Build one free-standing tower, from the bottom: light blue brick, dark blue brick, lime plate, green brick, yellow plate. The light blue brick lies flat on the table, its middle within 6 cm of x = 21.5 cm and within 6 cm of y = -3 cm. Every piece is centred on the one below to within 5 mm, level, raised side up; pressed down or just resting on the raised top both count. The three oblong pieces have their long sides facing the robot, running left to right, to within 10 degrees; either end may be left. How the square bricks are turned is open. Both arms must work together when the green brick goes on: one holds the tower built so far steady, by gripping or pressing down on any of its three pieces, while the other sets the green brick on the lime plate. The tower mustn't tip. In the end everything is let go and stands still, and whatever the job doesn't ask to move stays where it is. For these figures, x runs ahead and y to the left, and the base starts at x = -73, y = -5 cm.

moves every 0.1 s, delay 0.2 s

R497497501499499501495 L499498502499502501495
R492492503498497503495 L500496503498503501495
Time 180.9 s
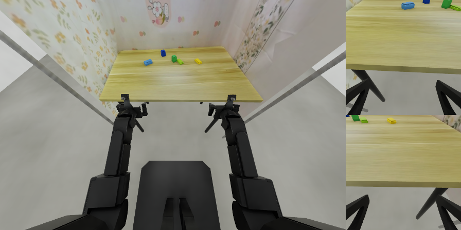C560 R564614337501539592600497500099e575608217 L445614337498539592600499503099e438608217

R485482505495495503490 L496489509498507501490
R480471509494493501490 L493483514497511501490
R472460515495490500490 L487480519496513503490
R469460515494489499490 L485480520496514503490
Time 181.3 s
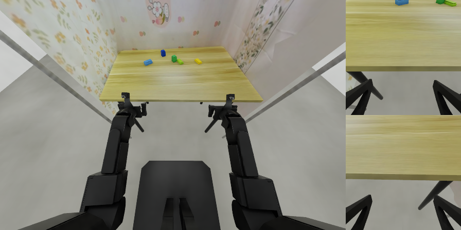C560 R561614336495551586600501505085e575608221 L447613338508545589600498492085e432607220

R476469513497492499490 L485486516497509503490
R475473513496492498490 L485490516496509504490
R469478510491490498490 L490492517493514502490
R472476512496491500490 L486490517496509503490
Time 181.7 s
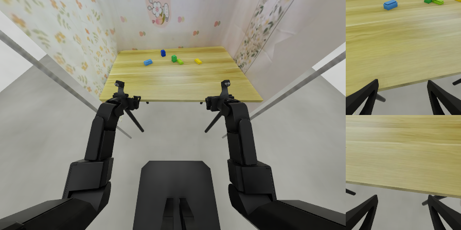C560 R551606339488563576599500516070e575608233 L444607344524550583596498474070e419602230

R473478514496492499495 L485491517497508504495
R466485510490490497500 L494497514494513503500
R468484512494491499500 L490498514495508504500
R468484514495492499500 L487493514497505503500
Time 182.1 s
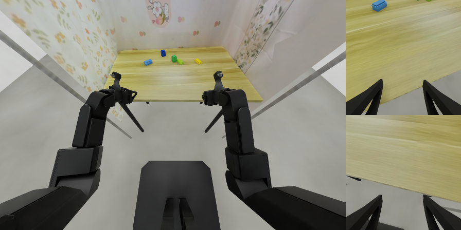C560 R542601341482574565596499528060e574606246 L441603350536557574590498457060e410596239

R467492510490491497500 L496499508496508502500
R468492511492491498500e499486537 L495502507497505502500
R472488513495492498500e531472546 L494498507499502501500
R479494509494492495500 L499500503498503501500
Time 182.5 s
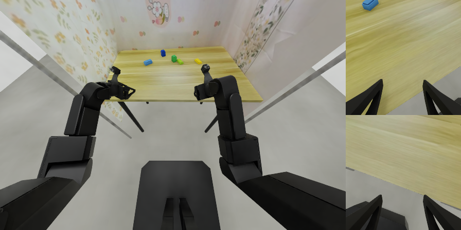C560 R529596345476581554593502538060e574601260 L437601354540560570587500451060e405591246

R489497510495493491500 L499500502498502501500
R490495508498495494500 L498498503
R489497505498495496500
R488498504497496498500e509477523
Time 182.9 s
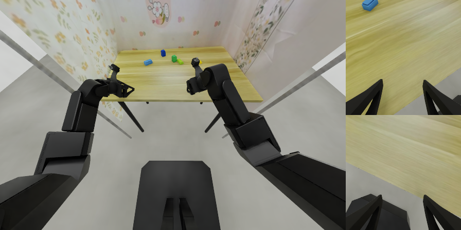C560 R523594347477586546589500545060e584590276 L436601355541561568586499449060e403590248

R492496507498497497500e509476523
R498494508499498496500
R495497506499498497500
R492498504498497498500
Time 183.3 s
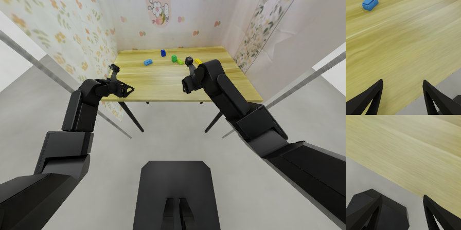C560 R519594347477588541587501548060e587583283 L437601355541561568586499449060e403589249

R493497505498498499500e505479518
R498495506e505483514
R504496506502499497500
R502499503
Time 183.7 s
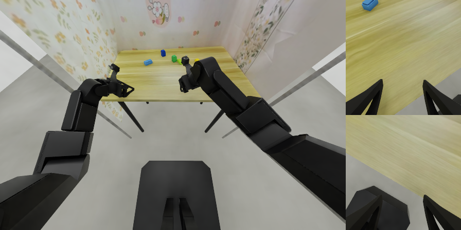C560 R516594347477590537586501551060e587578287 L436601355541561567586500448060e403589249

R501499503
R501499503
R501499503
R501498503
R501498503
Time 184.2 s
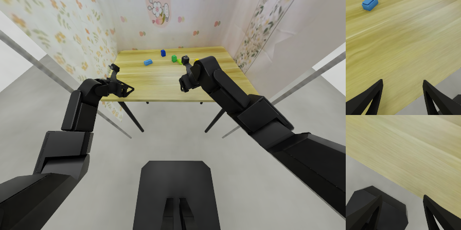C560 R516594347477590537586501551060e588577288 L436601355541562567586500448060e403589249

R500498501
hold
hold
hold
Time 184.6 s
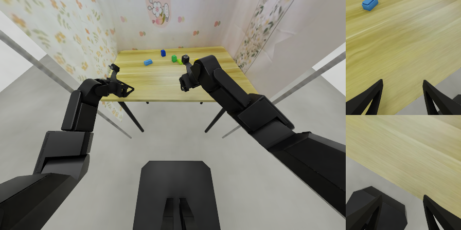C560 R516593348477590537586500551060e588577289 L436601355541562567586500448060e403589249

B505499499
B510498499
B515497499
B519496500
B520496500
B520496500
B520496500
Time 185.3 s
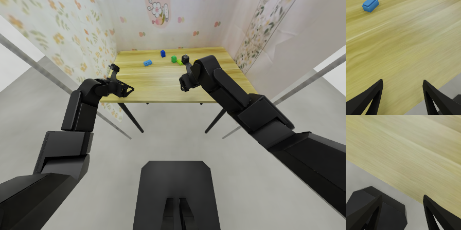C559 R518592349478590538587500550060e589575288 L439600357542562567585500447060e404588251

B520496500
B520495500
B520495500
B520495500
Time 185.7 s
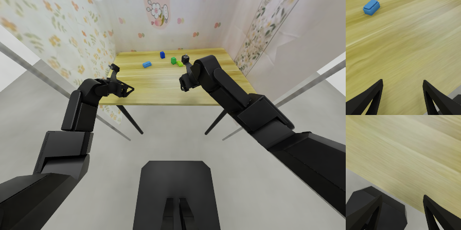C559 R518592350478590538586500550060e589575289 L438599358542562567585500447060e403588252

B520495500
B521496500
B521496500
B521496500
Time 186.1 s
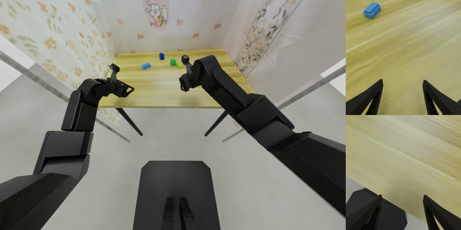C560 R518593342478590538587500549060e589576281 L439600351543562566584500446060e403589245

B520496500
B520495500
B520495500
B520495500
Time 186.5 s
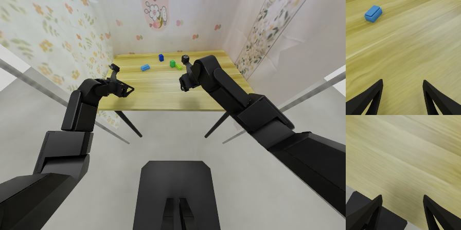C560 R517594346478590538587500550060e588577286 L437601354542562567585500447060e403590248

B520496500
B520496500
B520496500
B520496500
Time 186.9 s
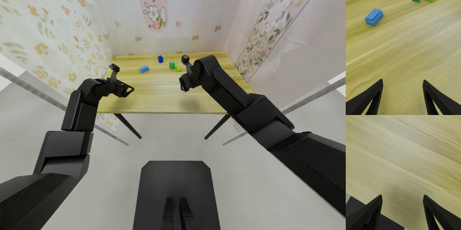C560 R519594344478590538587500550060e590577283 L440601353542562567585500447060e404590247

B520495500
B521495500
B521495500
B521496500
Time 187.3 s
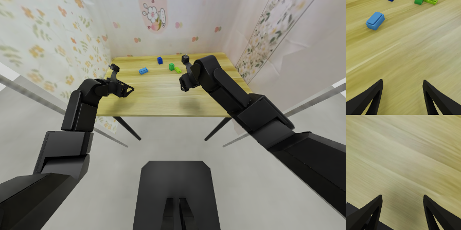C559 R522592349478590538587500549060e592575288 L442600358543562566584500446060e406588253

B520496500
B520496500
B520496500
B520495500
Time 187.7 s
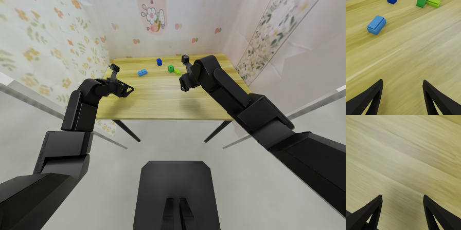C559 R516590350478590538587500549060e587573288 L436597359543562566584500446060e400586253

B520495500
B520495500
B520496500
B520496500
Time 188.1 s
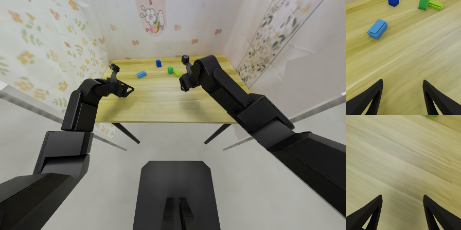C559 R517594349478590538586500551060e588577289 L437601357541562567585500448060e403590251

B520496500
B520496500
B521495500
B521495500
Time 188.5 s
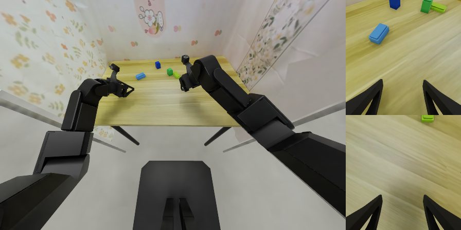C559 R515590351478590538586500551060e587573292 L435598359541562567586500448060e401586252

B521495500
B520495500
B520496500
B520496500
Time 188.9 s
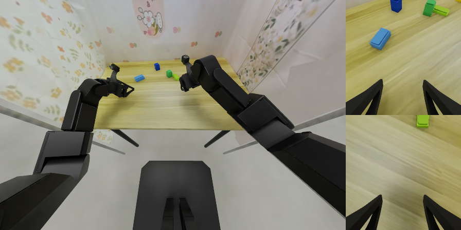C560 R521594347478590538587500549060e592577286 L442601356542562566584500446060e406590251

B520496500
B520496500
B520496500
B520495500
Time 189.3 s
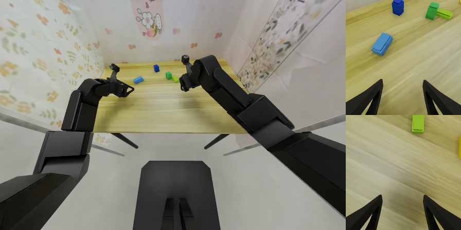C560 R516594347478590538586500551060e588577288 L436601355541562567585500448060e402590248

B520495500
B520495500
B521496500
B521496500
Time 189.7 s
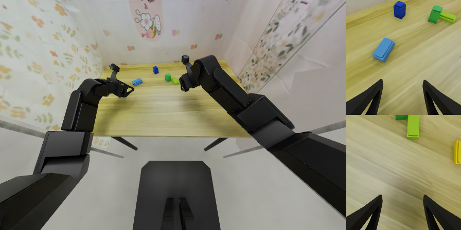C560 R514592347478590538586500551060e586575287 L435599354541562567585500448060e401588248

B521496500
B520496500
B520495500
B520495500
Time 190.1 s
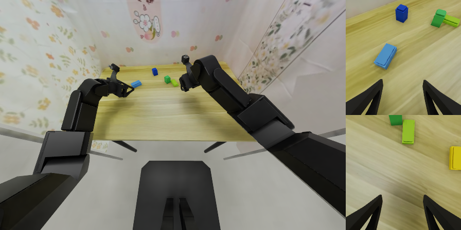C560 R518593346478590538587500550060e589576285 L438600354542562567585500447060e403589248

B520495500
B515496500
B511498500
B506499500
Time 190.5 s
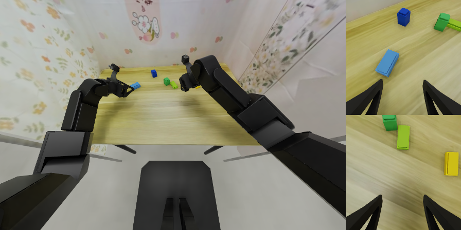C560 R522589345478590538587500550060e593573284 L442597354542562567585500447060e407585247

hold
hold
hold
hold
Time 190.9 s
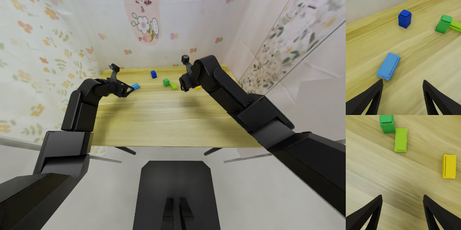C560 R518594347478590538586500550060e590577287 L439601355542562567585500447060e404589250

L499500501500502501500
L499500503499504501500
L495500508498506502500
L492500511497509504500
L489501515495512505500
L488503517494513505500
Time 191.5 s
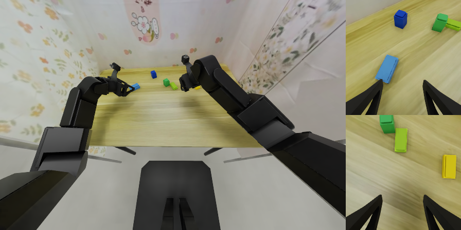C560 R518594347478590538586500550060e590577287 L439601357547564561579501439060e402585255

L488503514495506503500
L490505510496505502500
L495508506496509503500
L493505510496507503500
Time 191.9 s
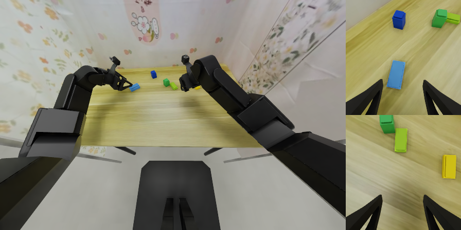C560 R518594347478590538586500550060e590577287 L437601362552569550569501427060e399577265

L493499509498503502500
L493503505498502502500
L495506503498504502500
L495504506498505502500
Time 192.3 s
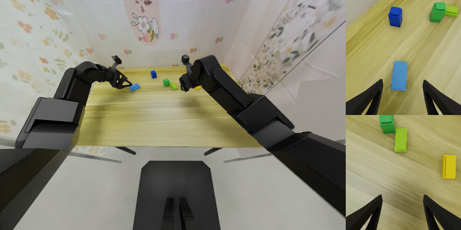C560 R518594347478590538586500550060e590577287 L436601365554572543562500422060e399572271

L497503507499503501500
L500506505499501501500
L503508500
L504505500
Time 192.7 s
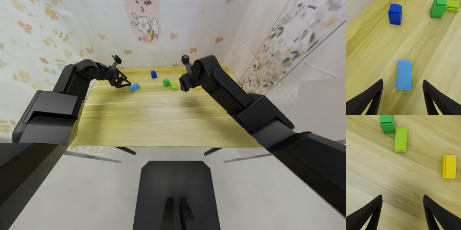C560 R518594347478590538586500550060e590577287 L433602367554574541559501419060e399569275

L503501501
L503501500
L504501500
L504501500
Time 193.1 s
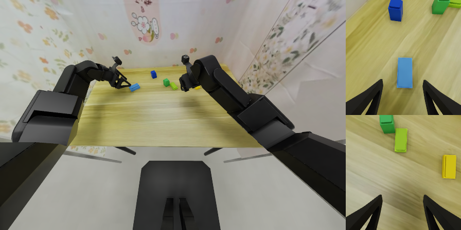C560 R518594347478590538586500550060e590577287 L433603367554574540559501420060e399568275

L504501500
L504500500
L503500500
L503500500
L503500500
L503500500
hold
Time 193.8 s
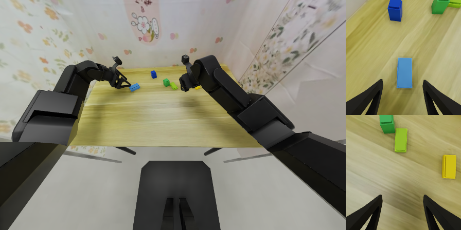C560 R518594347478590538586500550060e590577287 L433603367554574540559501419060e399568275

hold
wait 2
L502504501
L503508502
L507515503
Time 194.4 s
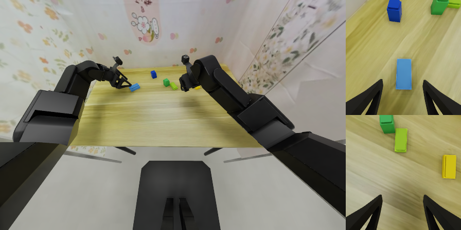C560 R518594347478590538586500550060e590577287 L434603367554574540559501419060e400569275

L507520504
L507520504
L505518504
L503513503
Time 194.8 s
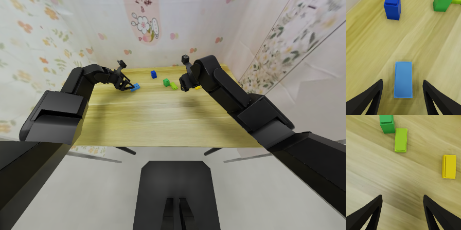C560 R518594347478590538586500550060e590577287 L437610369554574540558501419060e402570277

L502511502
L500508501
L500505501
L499502501499500500495
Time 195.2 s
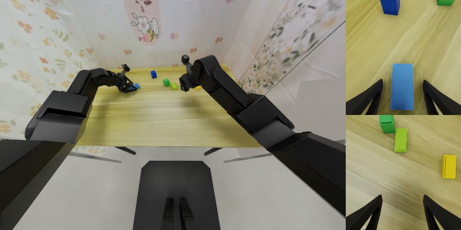C560 R518594347478590538586500550060e590577287 L438615370554574540558501419060e403570278

L499500501499500500495
L500499501500500500490
L500500501500500500490
L500500501500500500490
